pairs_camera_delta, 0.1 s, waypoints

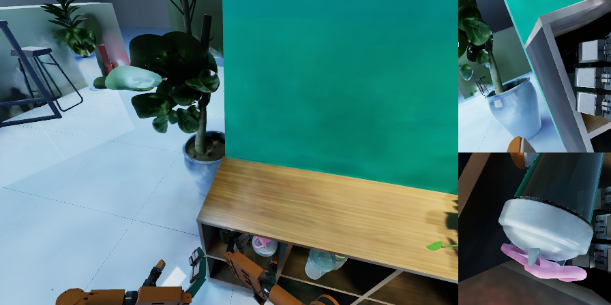R 147 397 796, 80 -30 53, 49 82 -28, 56, tips -130 -44 139, -171 -123 126, -136 -144 128, -109 -166 116. L -217 410 744, -26 -60 76, 90 -44 -4, 81, tips -133 51 135, -174 143 126, -149 171 125, -122 196 113. Base. Camera 935, 0 -77 -63

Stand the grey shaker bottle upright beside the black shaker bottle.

R: position x=+7 y=-3 z=+13 rotation rx=+0.1 ry=+0.0 rz=+0.1 grip=-2 thumb thumb_x=-1 thumb_y=+1 thumb_z=+1 index index_x=+0 index_y=+0 index_z=+1 middle middle_x=-1 middle_y=-1 middle_z=+0 ring ring_x=+0 ring_y=+0 ring_z=+0 | L: position x=+0 y=+0 z=+1 rotation rx=+0.1 ry=+0.0 rz=-0.3 grip=-1 thumb thumb_x=+0 thumb_y=+0 thumb_z=+0 index index_x=+0 index_y=+0 index_z=+0 middle middle_x=+0 middle_y=+0 middle_z=+0 ring ring_x=+0 ring_y=+0 ring_z=+0 | base forward=+0 left=+0 turn_left=+0.0
